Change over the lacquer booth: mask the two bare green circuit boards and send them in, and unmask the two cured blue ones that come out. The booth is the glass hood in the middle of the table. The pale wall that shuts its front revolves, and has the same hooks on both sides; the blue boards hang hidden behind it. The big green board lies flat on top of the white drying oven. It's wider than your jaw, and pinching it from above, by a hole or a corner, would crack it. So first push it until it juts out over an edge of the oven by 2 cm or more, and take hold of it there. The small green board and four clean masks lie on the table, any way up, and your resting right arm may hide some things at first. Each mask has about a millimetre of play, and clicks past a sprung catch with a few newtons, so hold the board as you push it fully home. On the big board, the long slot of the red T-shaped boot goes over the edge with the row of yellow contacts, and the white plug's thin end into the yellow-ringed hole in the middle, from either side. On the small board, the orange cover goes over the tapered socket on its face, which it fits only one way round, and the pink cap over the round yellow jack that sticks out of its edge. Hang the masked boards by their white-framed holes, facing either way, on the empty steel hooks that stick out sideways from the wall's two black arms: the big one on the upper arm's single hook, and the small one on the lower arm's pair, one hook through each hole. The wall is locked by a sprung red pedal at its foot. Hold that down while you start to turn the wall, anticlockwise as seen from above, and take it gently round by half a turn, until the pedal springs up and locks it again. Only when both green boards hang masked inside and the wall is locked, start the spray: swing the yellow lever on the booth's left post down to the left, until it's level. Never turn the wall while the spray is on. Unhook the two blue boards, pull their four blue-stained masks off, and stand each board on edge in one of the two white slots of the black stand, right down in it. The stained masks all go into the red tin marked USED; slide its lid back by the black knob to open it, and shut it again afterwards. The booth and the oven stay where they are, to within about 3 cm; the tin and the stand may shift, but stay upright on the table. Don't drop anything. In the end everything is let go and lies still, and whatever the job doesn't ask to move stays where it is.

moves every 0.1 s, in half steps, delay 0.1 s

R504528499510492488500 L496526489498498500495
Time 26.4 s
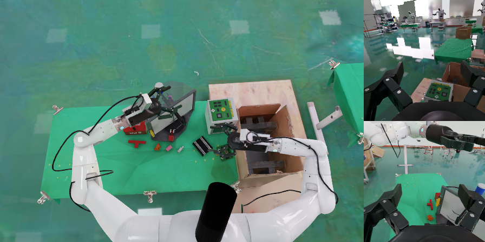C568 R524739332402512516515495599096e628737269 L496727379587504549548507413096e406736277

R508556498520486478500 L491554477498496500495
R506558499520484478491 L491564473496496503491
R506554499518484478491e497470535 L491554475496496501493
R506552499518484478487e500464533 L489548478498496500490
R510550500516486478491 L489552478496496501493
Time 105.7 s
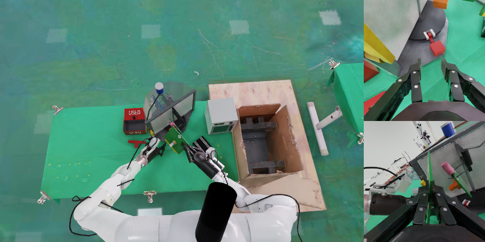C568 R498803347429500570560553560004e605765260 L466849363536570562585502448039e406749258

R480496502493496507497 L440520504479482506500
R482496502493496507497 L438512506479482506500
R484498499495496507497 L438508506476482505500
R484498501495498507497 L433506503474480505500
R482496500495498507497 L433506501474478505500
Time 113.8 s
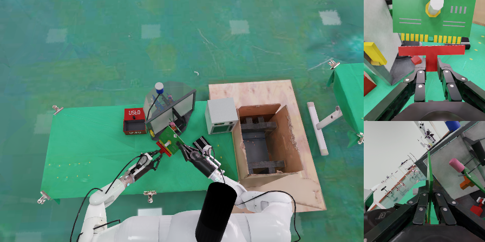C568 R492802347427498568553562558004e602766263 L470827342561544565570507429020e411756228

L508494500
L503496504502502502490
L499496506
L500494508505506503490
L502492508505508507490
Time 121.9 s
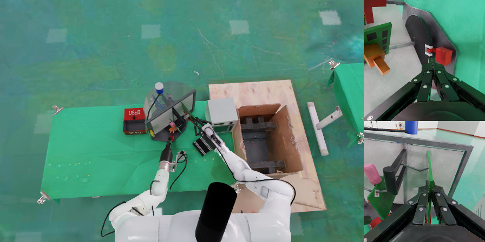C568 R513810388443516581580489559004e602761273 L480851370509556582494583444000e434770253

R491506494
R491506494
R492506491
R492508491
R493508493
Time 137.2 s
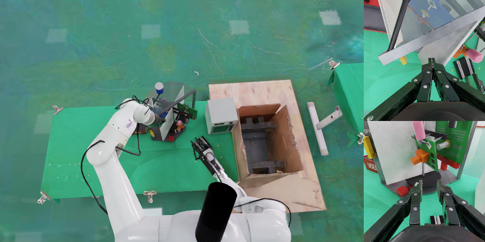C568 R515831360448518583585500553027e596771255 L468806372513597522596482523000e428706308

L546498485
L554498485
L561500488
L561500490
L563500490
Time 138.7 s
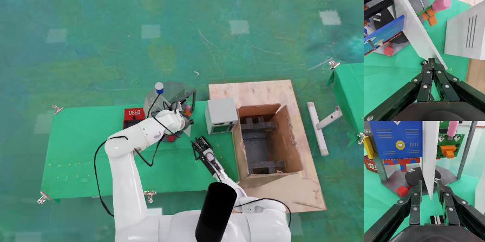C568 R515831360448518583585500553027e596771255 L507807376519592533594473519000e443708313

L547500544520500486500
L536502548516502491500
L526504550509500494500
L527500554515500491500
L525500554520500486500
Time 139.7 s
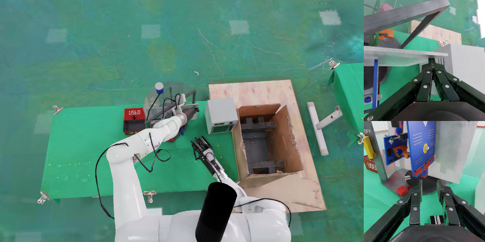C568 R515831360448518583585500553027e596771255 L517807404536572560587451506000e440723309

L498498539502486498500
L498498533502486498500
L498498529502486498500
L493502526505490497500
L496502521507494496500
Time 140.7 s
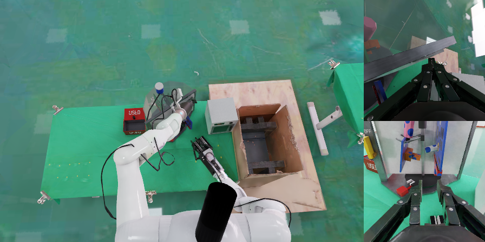C568 R515831360448518583585500553027e596771255 L515807416531564570583446513000e444730308

L490500512505500497500
L488504513505500497500
L493502507
L496502503
L495500503
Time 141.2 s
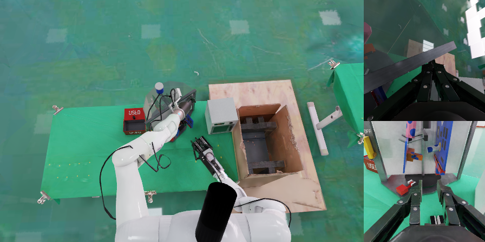C568 R515831360448518583585500553027e596771255 L514807418533561572582444510000e442731307

L495500503
L495500503
L495502503
L496500501
L496500501
L496500501
L496502501
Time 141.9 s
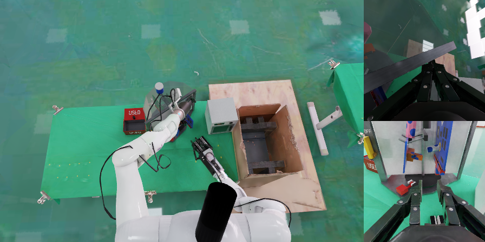C568 R515831360448518583585500553027e598770256 L514807418533561572582444510000e442731306

L496502501
L496500501
L496500501
R502480522498498498500 L500496492
R505462544495496497500 L505492485
R515452554497496496500 L511492482
R514456552495496495500 L520492478
R509456553495494495500 L525492473
R506454552495496497500 L526492475
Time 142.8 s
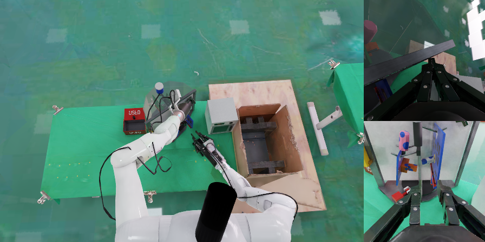C568 R516821371444523580582500557027e605764261 L514804414531561573582444512000e440730306

R503468538 L500488467490498502500
R495476525498498498500 L475482456481492506500
R493486518 L465472456477490509500
R495486517 L464478454477490509500
R495494507 L466480454479492508500
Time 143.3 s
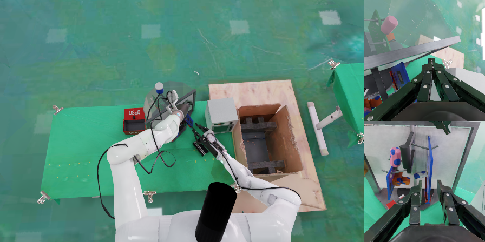C568 R516816377444526579581499558027e608761265 L504800406521573565584452527000e439721309

R496494503 L468482451479492508500
R496496501 L464482454481490508500
R496496501 L464486454483490507500
R496496501 L464496452485490507500
R496496501 L464502454485490507500
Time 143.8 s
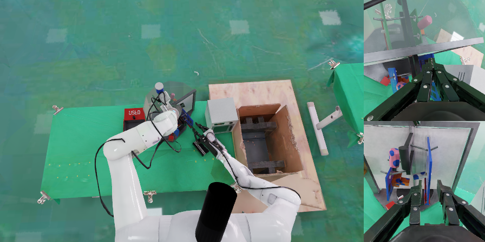C568 R515816378444526579581499558027e608761265 L490797395507584555583465543000e440710312

L465516456485490509500
L465524458487490509500
L467532456487492509500e509482504
L465536458487490509500e511480504
L468536461487490509500
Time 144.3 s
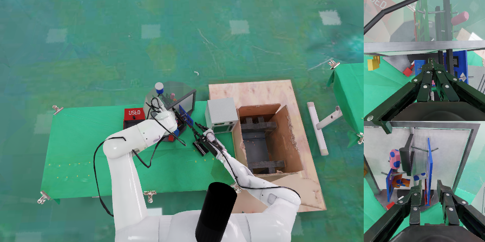C568 R515815378444526579581499558027e608761265 L477803385494589545579477556000e441707313

L470538461488490511500
L472538463487490509500
L476540462487492509500
L481532467491492508500
L488528472491494506500e519490504
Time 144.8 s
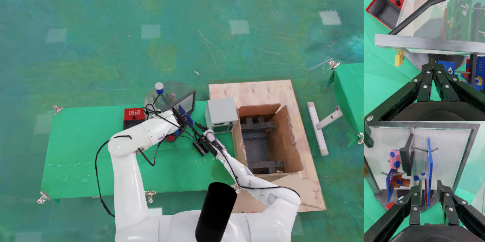C568 R515815378444526579581499558027e608761265 L467811377482592535574489567000e445707314

L491524477493496505500e517484505
L497518484495498503500
L503516483495500503500
L501516485496498503500
L505516485496498501500
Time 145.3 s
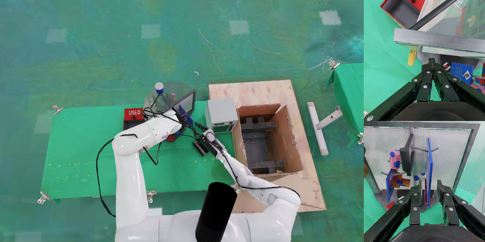C568 R515815378444526579581499558027e608761265 L462815374476592530571495571000e448706314

L504514487496500501500
L504512487496500503500e515490503
L503514485495500503500e519490504
L506510491
L506510491496500501500
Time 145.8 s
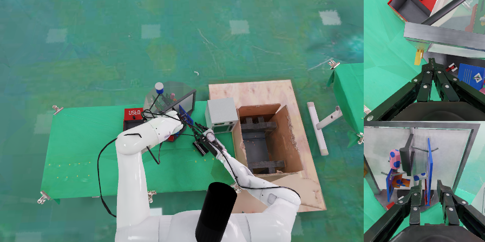C568 R515815378444526579581499558027e608761265 L460817372473592527569499573000e451706315

L509508492
L513506491
L513506493
L513506493
L513506493
L513506493
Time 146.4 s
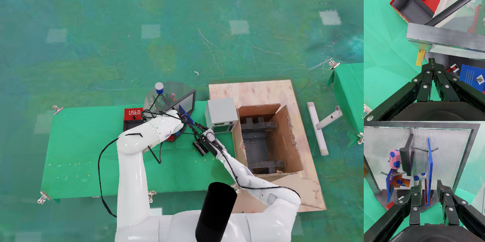C568 R515815378444526579581499558027e608761265 L460818371472592526568500573000e451706315

L509504496
L506502499
hold
hold
hold
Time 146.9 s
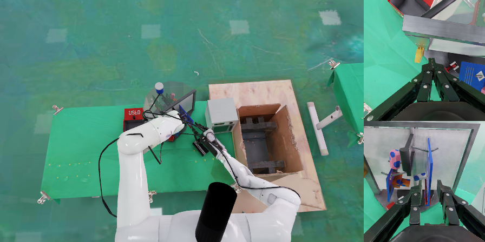C568 R515815378444526579581499558027e607761266 L461818371473593526569500573000e451707315

hold
R494504509500498500500 L487518496
R488508521 L476534492
R486504523502498500500 L472530491
R485502517 L477518498
R489504514 L475506497
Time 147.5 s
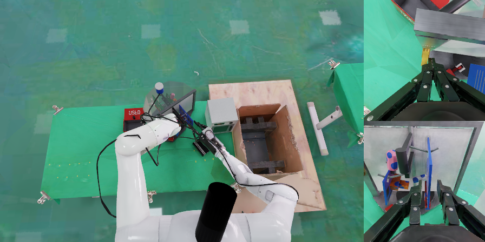C568 R513817382443526578581500559027e605761270 L457824369473593526569500572000e447709314

R488502513 L466498491
R490502512 L459498488
R490504512 L458500492
R492502512 L460506492
R490500512 L464510491
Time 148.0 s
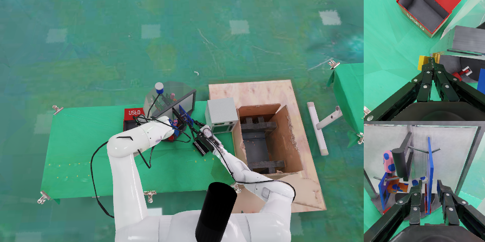C568 R511818384443525578581500559027e603761273 L451824367473593526569500572000e441709312

R495502507500498500473 L469516488
R498500502500498500473 L473516489
R502500502502500500483 L480516492
L482516493
L487514494
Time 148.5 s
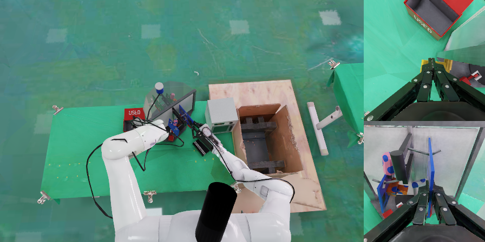C568 R510818386442525578580500560004e601761274 L445828365473593526569500572000e436711311

L489512494
L491512496
L493512495
L493512497
L493514497
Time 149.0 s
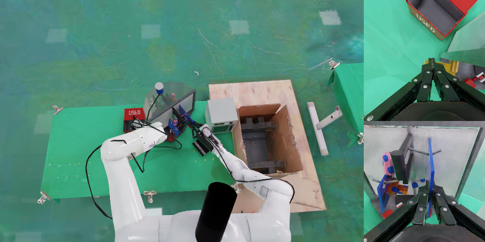C568 R510818385442525578580500560004e601761274 L443831364473593526569500572000e435713310

L493508497
L495504497
L495504497
L495504495
L497506495
L497504495
L497504495
L497506495
L497504495
L497504495
L497504495
L497504495
L497504495
R502498502503500493497 L500486492
R505498505506500489497 L504468489
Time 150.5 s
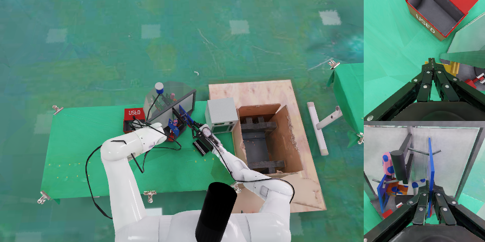C568 R510818386443525578580497560004e601761274 L443832363473593526569500572000e435713310

R507496505504500491497 L507452496
R507494505504500491497 L508450500
R505494503 L506468501
R509492506 L503486504
R514488511 L501494504
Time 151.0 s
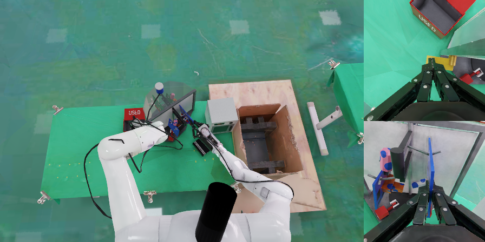C568 R511818386444527579580491560004e602762272 L444824361473593525569501572000e434708310

R517486513 L501494504
R516488511 L501494504
R514488509 L501496504
R512490510 L500496502e503488504
R512490510 Le505486503
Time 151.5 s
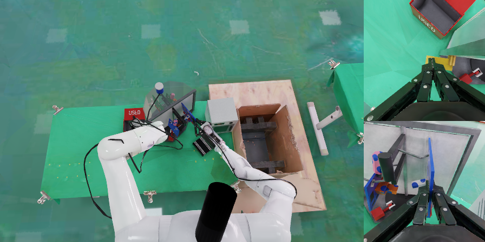C568 R515816389445527579580491559004e604760274 L444823362473593526569500573000e434708310

R508488509
R508486509
R508486509
R503490505
R501490504
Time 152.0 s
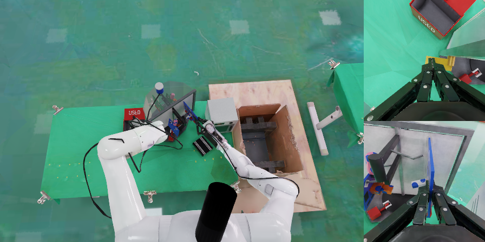C568 R517815390445527579580491559004e605758275 L444823362473593526569500573000e434707310

R498492502
R496492503
R496492501
R496492501
R496494501
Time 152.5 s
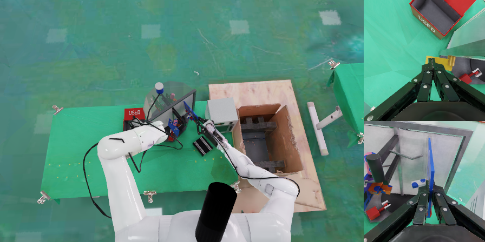C568 R517814390444527579580490560004e606758275 L444823362473593526569500573000e434706310

R500496502
hold
hold
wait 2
R514498477496504511497 L517514484493510493514
R530494453492508522497 L533528469485520485507
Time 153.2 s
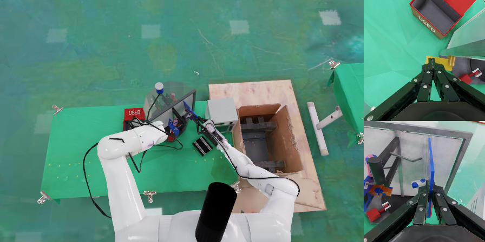C568 R518812390444525579581494559004e607758273 L446824361475594525572501570002e432707309

R537512440489510525497 L532540465484522481507
R537520440486510523497 L526544466488520480500
R522524437488506523497 L515554475494522481500
R513524434488504521497 L507560484498524480500
R503526430489500518497 L499560494503524483509
